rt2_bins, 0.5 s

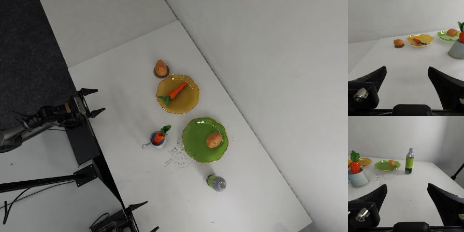R 181 -299 165, 97 -2 -24, 0 -99 11, 100. L 175 297 134, 93 0 -36, -5 -99 -12, 100. Camera 370 -158 955, 12 23 -96, 88 -47 0

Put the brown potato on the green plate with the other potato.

0 128 128 128 128 128 128 0 157 137 139 106 160 147 0
